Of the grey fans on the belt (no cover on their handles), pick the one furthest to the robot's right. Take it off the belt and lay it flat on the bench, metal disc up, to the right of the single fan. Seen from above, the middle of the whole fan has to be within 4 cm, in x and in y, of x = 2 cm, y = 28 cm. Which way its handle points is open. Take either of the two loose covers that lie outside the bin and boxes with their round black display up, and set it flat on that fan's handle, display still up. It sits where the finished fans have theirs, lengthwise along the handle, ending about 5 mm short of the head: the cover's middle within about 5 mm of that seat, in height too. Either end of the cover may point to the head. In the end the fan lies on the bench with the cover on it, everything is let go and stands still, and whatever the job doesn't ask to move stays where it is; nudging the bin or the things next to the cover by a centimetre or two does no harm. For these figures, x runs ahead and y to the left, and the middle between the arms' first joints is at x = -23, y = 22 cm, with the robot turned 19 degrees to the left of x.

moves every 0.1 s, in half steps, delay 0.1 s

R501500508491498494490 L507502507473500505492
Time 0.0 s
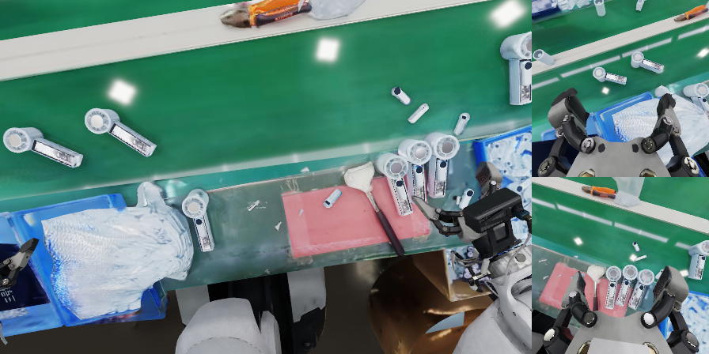C601 R577641229460560570586498551121e575622114 L380632207513558581598502483120e400621088

R499502516480498488490 L516504513445500511492
R498498526478494486484 L529486531443506512488
R497498530478492486489e582442545 L532486538443506511492e267368624
R498506534476490484484e590426556 L528494537439506514487e267292649
R500518535473488479489 L521502532430504520491e331256688
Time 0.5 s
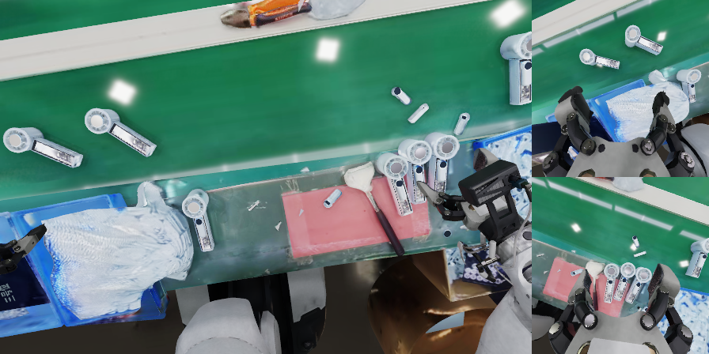C601 R577641234465574557584499554101e588614124 L388633211512588547598497481105e370611110

R501526539471488479484 L514500537427500522487e415258711
R500524547471486479489e562402600 L513498541421494523491e481256728
R502530549471486479484e548396610 L506496550417480524488e530248737
R510536548470486474489 L496492560414468530492e578252741
R506538550474486475484 L485498577424446531488e604292719
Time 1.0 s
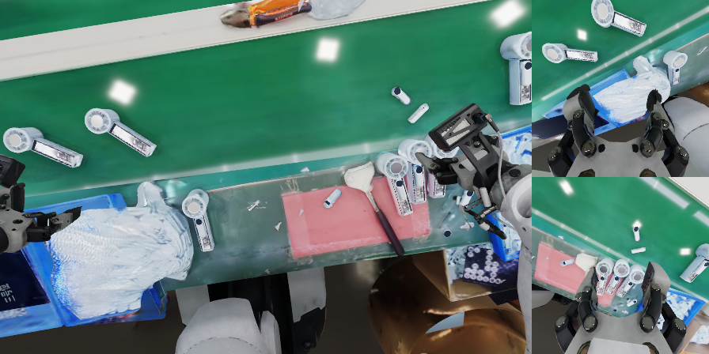C601 R577649243475592530577500564077e601595146 L405638216515599507595488473086e356581144

R494534560477486480489 L473500595437428536491e625332694
R490536559479486482484e441510606 L471512609462412534487e615386644
R490538557483486483489e445490596 L485528609489410529491e592448591
R499536551485486481484 L507552574509428518488
R496538544487488483489 L532576538511436506492
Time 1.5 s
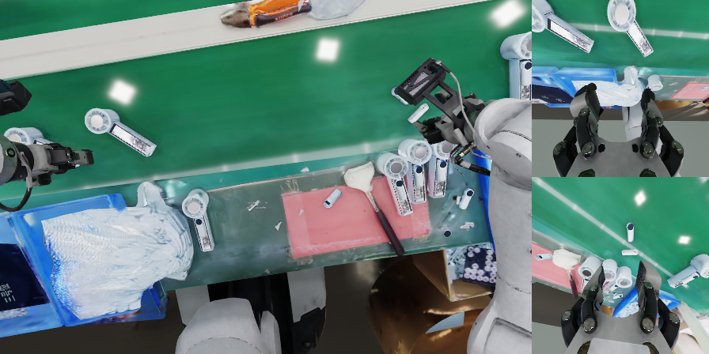C601 R578662256493600506567500575051e587597173 L409647234508598484593499537066e375561175

R495536538492490488489 L536578528511438506491
R496534534493490491494 L534576526511440508495
R498530526497492493500e473478536 L511570528513440518500e562442541
R495526519500494498500e488476524 L497574530512434522500e561464537
R508514510 L486564520510440524500e550482527
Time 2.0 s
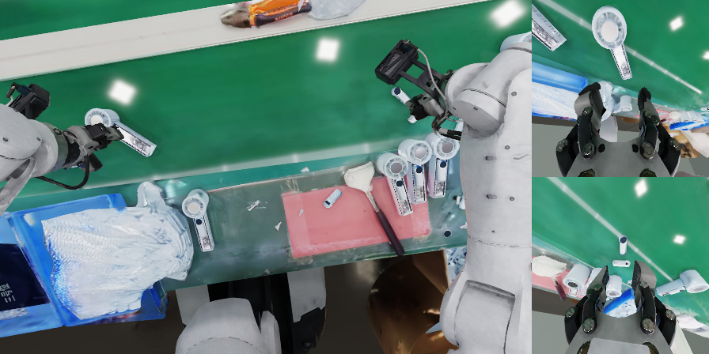C601 R576670264499600502560499580041e577596184 L419660239512599494575494566058e381563179

R506510503500498498500 L480554513508450522500e537494519
R499504504 L479532504503472517500e522498512
L488512500501494508500
L496500501
hold
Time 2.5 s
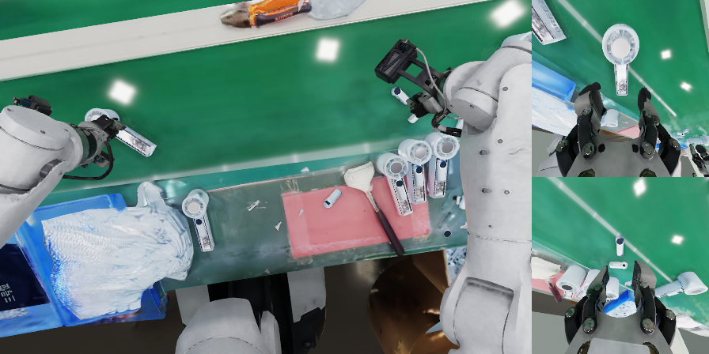C601 R577672265500600502560498580041e576594186 L417668240503600500556498583058e387562182

hold
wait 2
R500522500 L499522504
R498546500 L499544504500498500500
R499560496 L500560498
R499562494 L500562498500498502500e534528512
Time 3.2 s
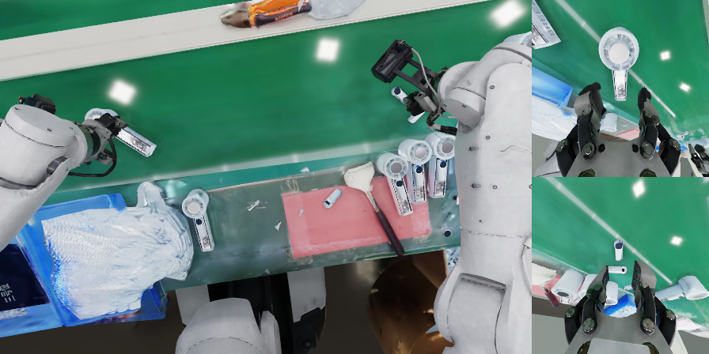C601 R577677266500600503559497581041e573595187 L417673241503600501556498583058e389565183

R499552494 L500552498e536520512
R499542496 L496542497
R500528498 L496530499
R500518498 L500522498
R500508500 L502512498
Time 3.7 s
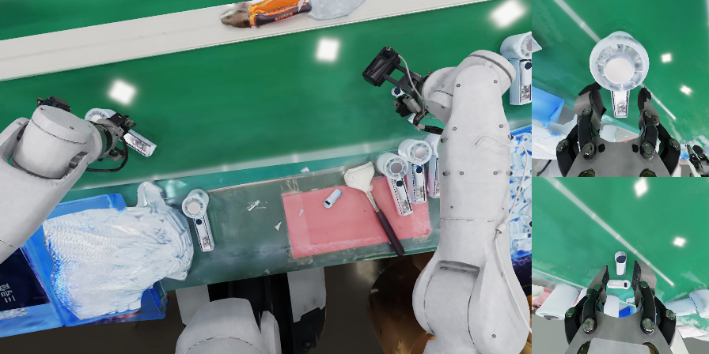C601 R577688265500600502559498581041e567597190 L417684242502600501555498584058e395570184

L502506498e511496504
Le510494504
hold
hold
hold
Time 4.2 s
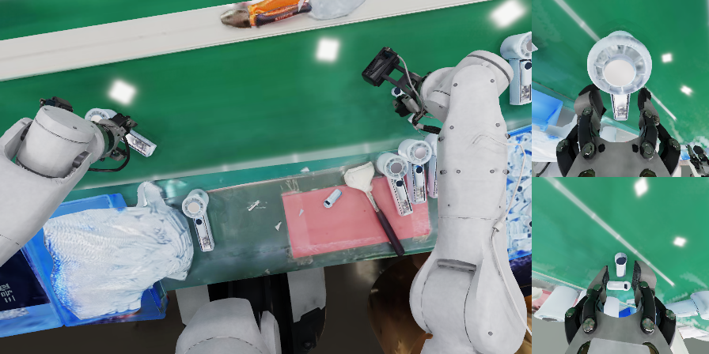C601 R577689265500600502559498580041e566597190 L417685241502600501555498584058e396570185

hold
hold
R500504500500500500495 L500500498498500500460
R500506500500500500495 L500500498498500500460
R500508498 L500500500500500500473
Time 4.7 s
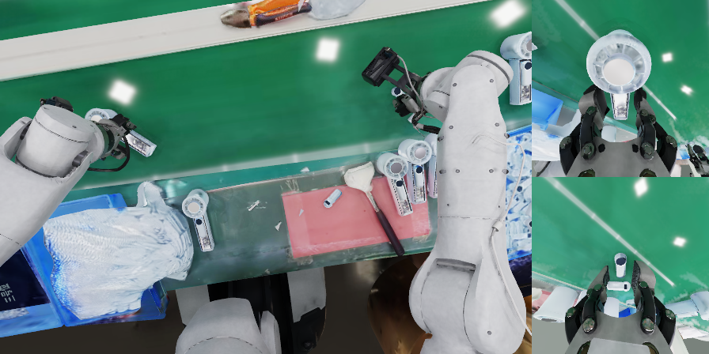C601 R577689265500600502559498580038e565597190 L417685241502600500555498584038e397570185

R500508500 L500500500500500500488
R500510500 L500500500500500500488e513486506
R500508500 L500500500500500500488e517484507
R500500500 L500500500500500500490
R500500500
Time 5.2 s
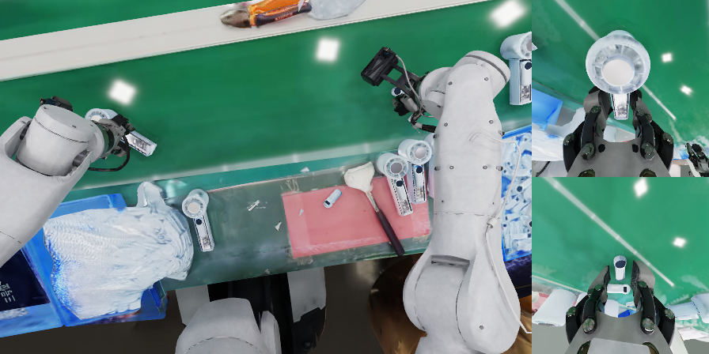C601 R577691265500600502559498581036e563597192 L417685241502600501555498584031e399568186

hold
hold
R500500500500500500473
R500498500500500500473
R500500500500500500483
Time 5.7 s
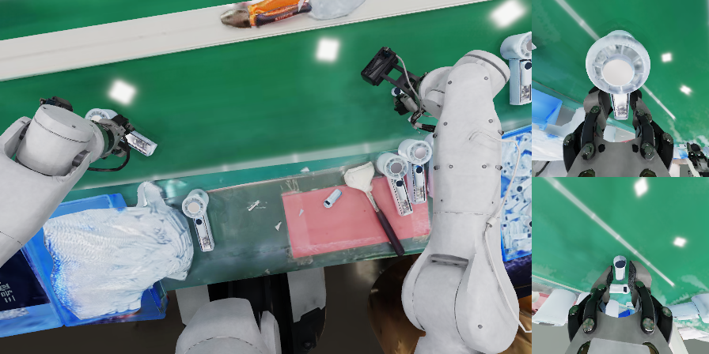C601 R577690265500600502559498581021e563596192 L417685241503600501554498584031e399568186

R500500500500500500493
R502500498500500500494
R500500500500500500494
hold
hold
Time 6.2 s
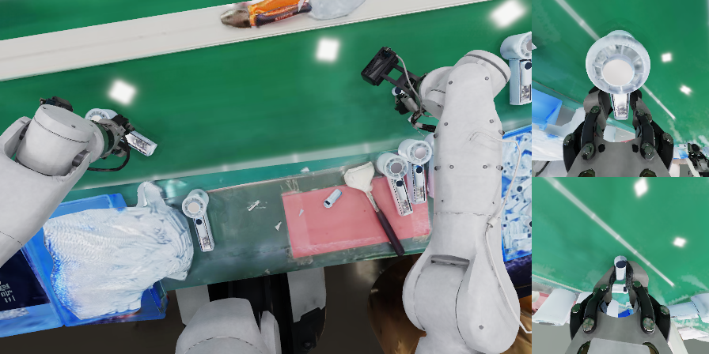C601 R577691265500600502559498580016e563596192 L417685241503600501554498584031e398568186

hold
hold
L500472500
L500442500
L501406504502502500490
L506388503
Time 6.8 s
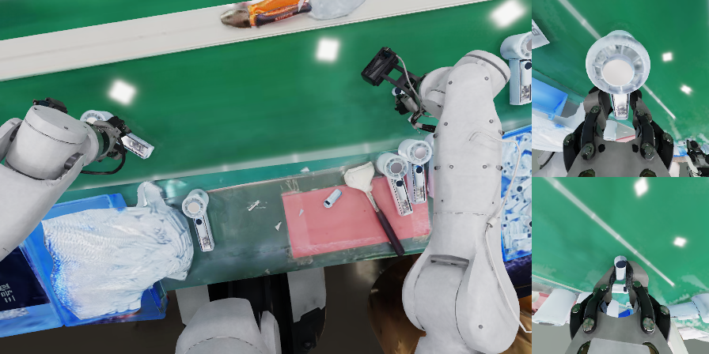C601 R577690265500600502559498580016e563596192 L417678240502600500554499584031e397562186

L543410473502508500490
L577438442502512500490e503422492
L604470414498516498490e523440498
L600486416502516500490
L603496410500514500490
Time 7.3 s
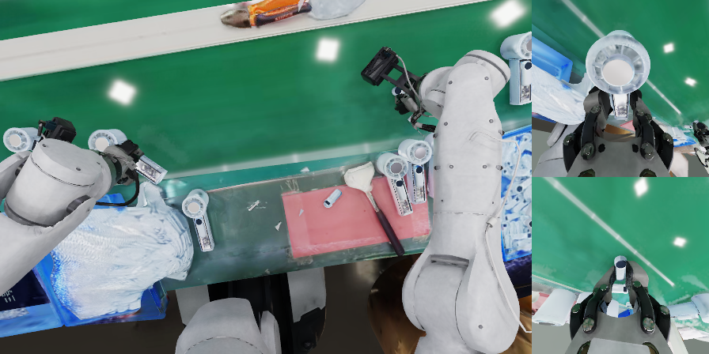C601 R577690265500600502559498580016e563596192 L432662228502600501560498580031e396545184

L607496409498516500490
L607496411500516500490
L605496411500514500490
L605496409500516500490
L607496411500516498490
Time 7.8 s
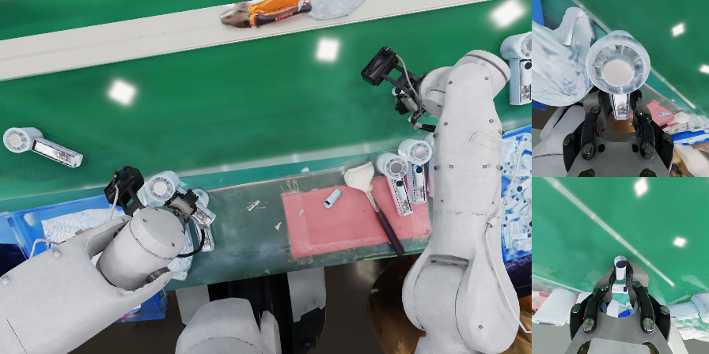C601 R577690265500600502559498580016e563596192 L458662206502600500568499573031e408542186

L604498413500514498490
L600502416500512500490
L574536436500508500490e551554509
L550568458e531584511
L522578477
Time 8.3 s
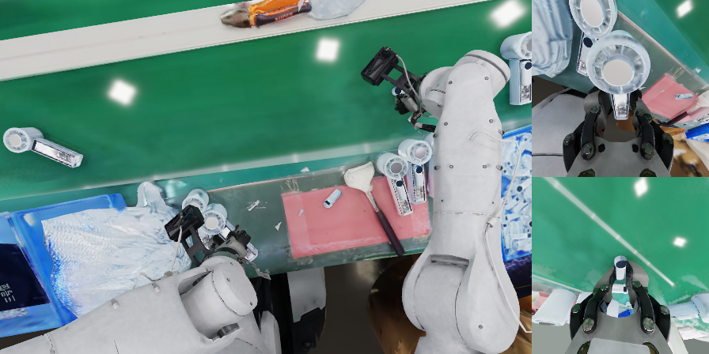C601 R577690265500600502559498580016e563596192 L479667187502600501575498567031e423547188

L510574488
L502558498
L503544496e490556500
L502528498e482548501
L503516494
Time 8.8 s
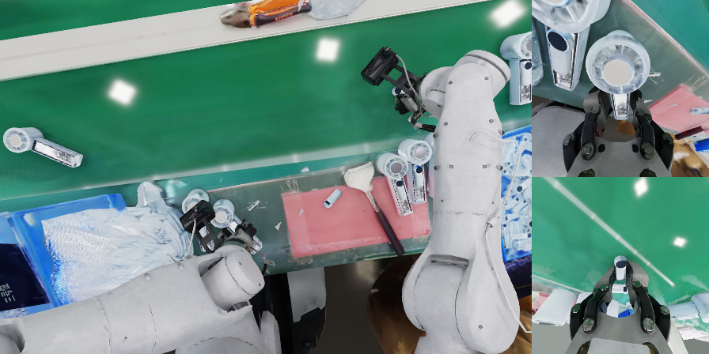C601 R577690265500600502559498580016e563596192 L481682186501600501575499566031e426562188

L504504499
hold
hold
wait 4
R500476500 L500500500500500500518
R500454500 L500500500500500500518
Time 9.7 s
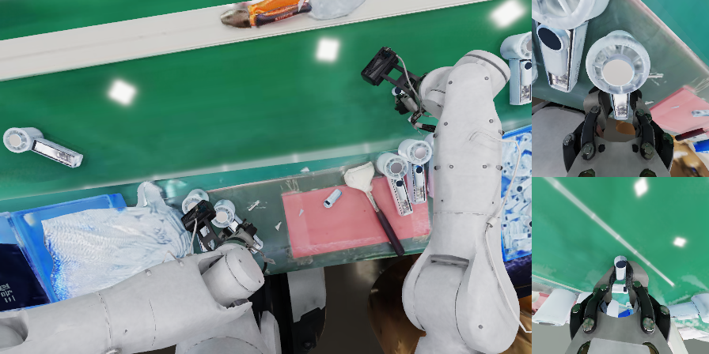C601 R577690265501600502559498580016e564596191 L481683185502600500575498567033e424565188

R500428498 L500500500500500500513
R499412494
R468412472 L500474500e477498502
R440422449 L498446500e469482503
R416462425500498500490e566490448 L498418502
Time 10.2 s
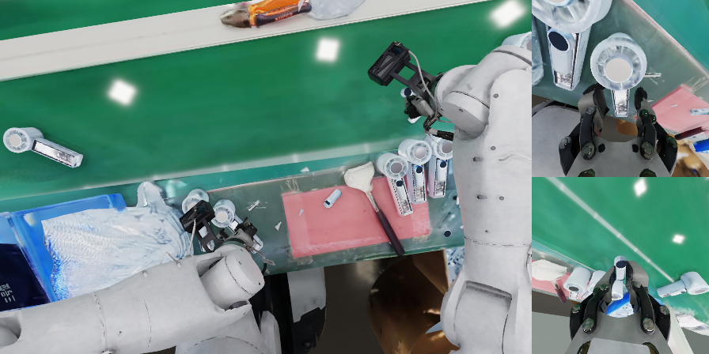C601 R570668260500600502560498580016e579596182 L481678185501600500574499567047e420563188

R405490415500502500490e552488458 L490402508
R405506404 L456420543
R401504406496500499490 L424446566
R399506405496502501490 L403476581e411478487
R399504405498504502490e508498491 L401494580e420490484
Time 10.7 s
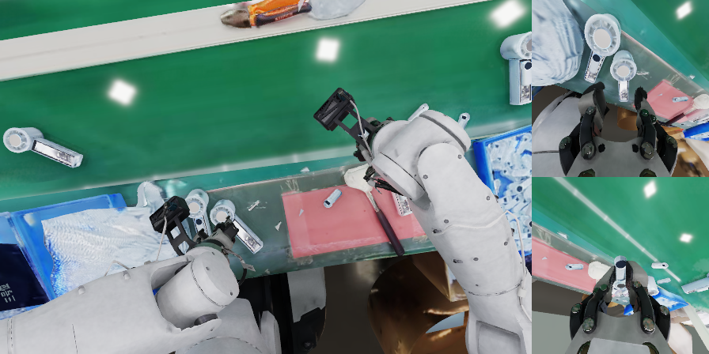C601 R547666241500600502563498577016e587596174 L470663195502600500575498566047e408552188

R401504406e502496500 L401500578
R402500410498500500490 L404500577
R400500412498502500490 L415500569
R398500409498502502490 L425502558e479480490
R398500411498502500490 L439502546e497472495
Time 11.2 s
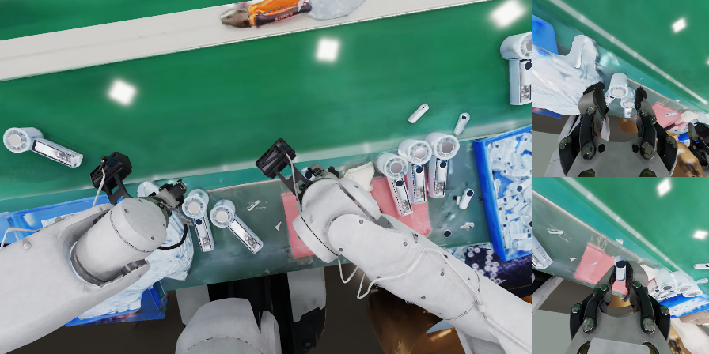C601 R521667218500600501568500574016e585597176 L447662213502600500575498566047e392551184

R398502411498502500490e453496547 L441496549
R404506419 L457498537
R412510422500500500490 L465500526
R421512429 L484500511e522472504
R430510437498500500490 L493500503e534466506
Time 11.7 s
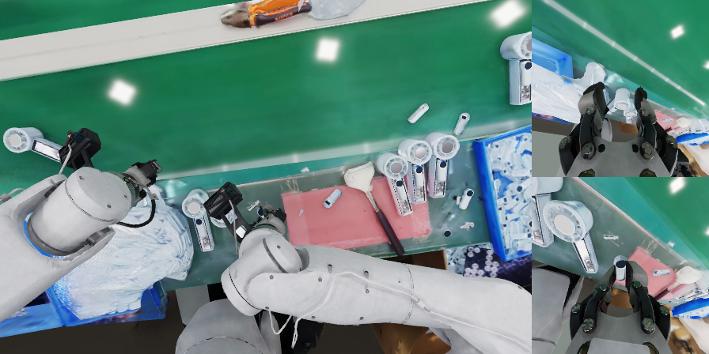C601 R497668197500600500571500571016e573598185 L436662222503600500574498567047e391548183

R445510452 L497496504
R456510460
R470512473e468490521
R481514482e476484520 Le528476503
R494508499 Le528476503
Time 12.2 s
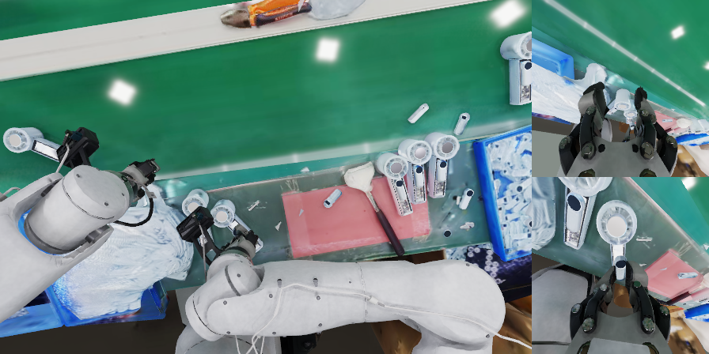C601 R484671186499600499571501571016e561600191 L436662223502600500574498567047e394544183

L493498503
hold
hold
hold
hold
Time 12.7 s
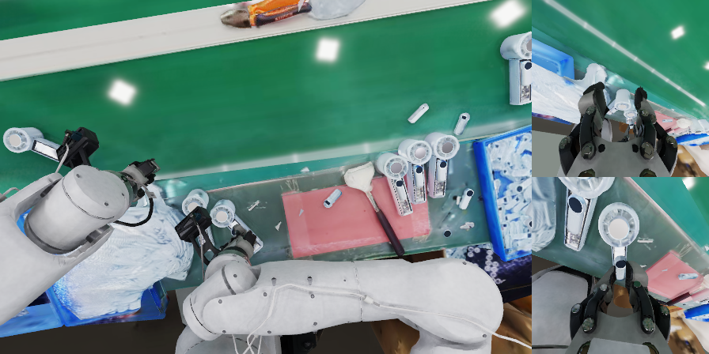C601 R484672185500600500571501571016e560598192 L435662223502600500575499567047e397542184

hold
hold
hold
hold
R496516499500502500490
R492530499498504502490
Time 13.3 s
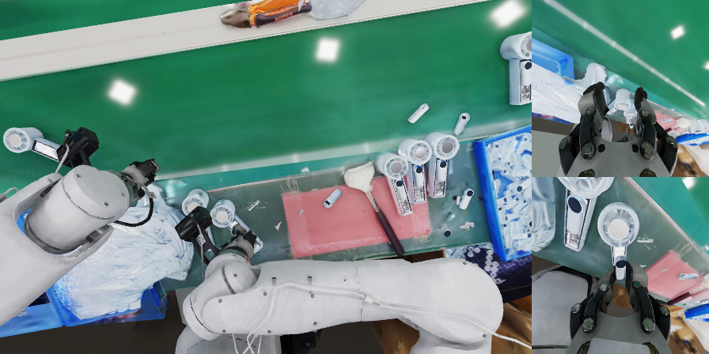C601 R484672186500600500571500571016e560599192 L435662223502600500575498567047e398541184

R495534495
R497530495e491500503
R499520496e492490509
R504508503
R502502502
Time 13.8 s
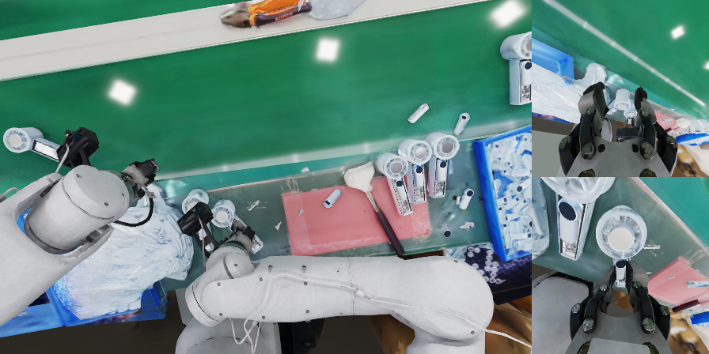C601 R483678185499600498572502569016e558600191 L435662223502600500575498567047e398541184

hold
hold
hold
R500500500500500500514
R500500500500500500513
R500500500500500500510
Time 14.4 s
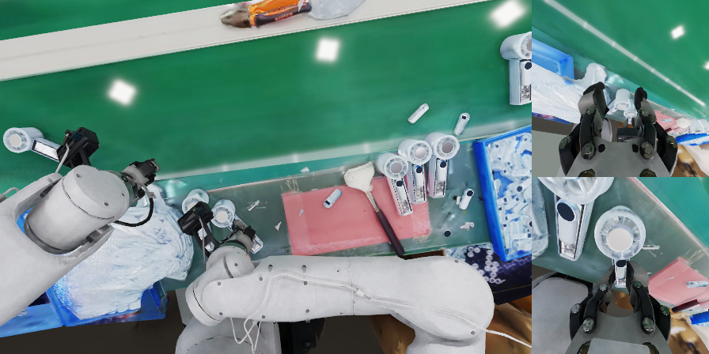C601 R483679185499600498572502569022e558600192 L435662223502600500575498567047e398541184

hold
hold
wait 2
R500482500500500500506
R500462500500500500506
R509444506502494500512
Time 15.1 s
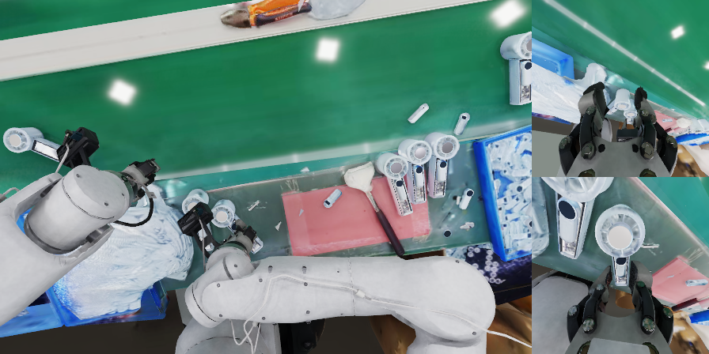C601 R483677185499600498572502569031e559598192 L435662223502600500575498567047e398541184

R519438509502488500509
R528452513502488500511e525440519
R534468516502490500507e530442513
R533480518504492499507
R524486512
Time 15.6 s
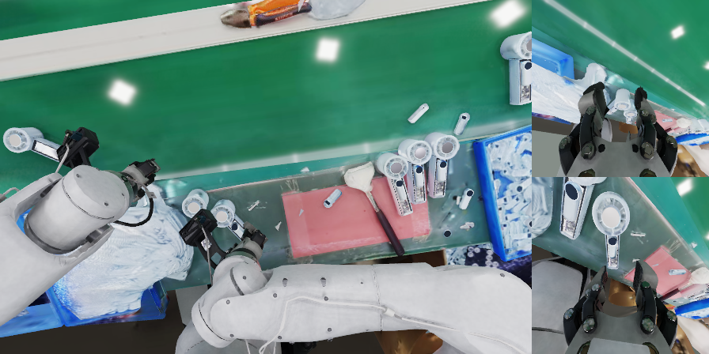C601 R489666187500600499566501575047e564588196 L435662223502600500575498567047e398541184

R511492504
R504496501e501486504
Re497488504
hold
hold
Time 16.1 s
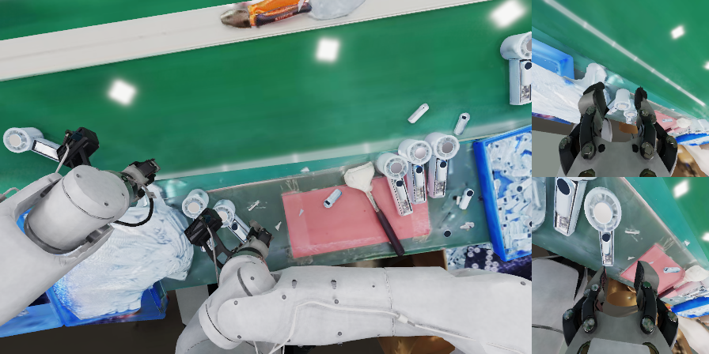C601 R491664188500600500565500576050e566584196 L435662223502600500575498567047e398541184

hold
hold
hold
hold
hold
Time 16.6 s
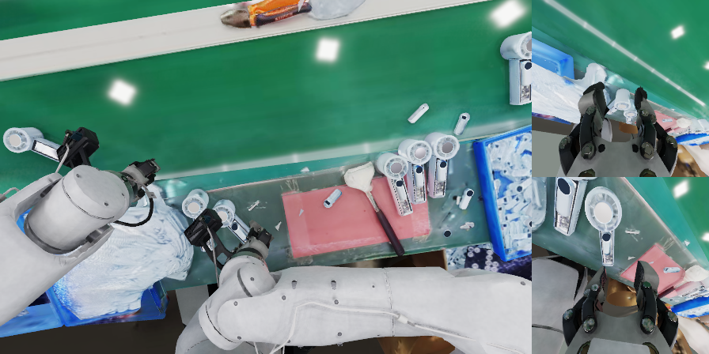C601 R491664188500600500565500576050e566584196 L435662223502600500575498567047e398541184

hold
hold
hold
hold
hold
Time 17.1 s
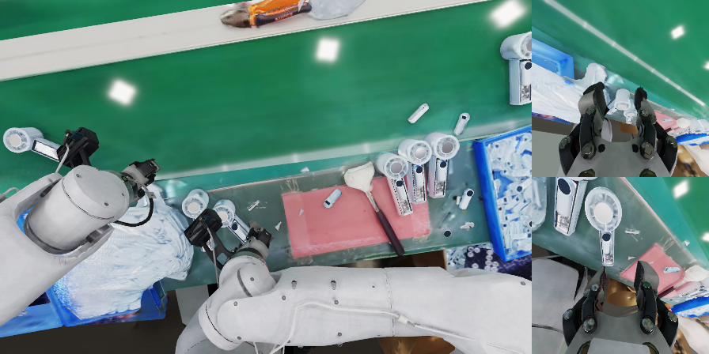C601 R491664188500600500565500576050e566584196 L435662223502600500575498567047e398541184

hold
hold
hold
hold
hold
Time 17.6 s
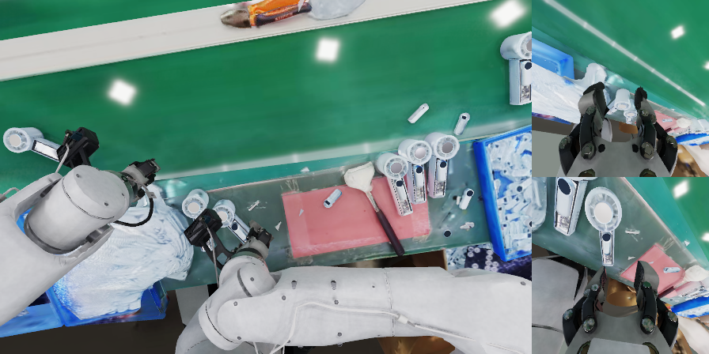C601 R491664188500600500565500576050e566584196 L435662223502600500575498567047e398541184

done
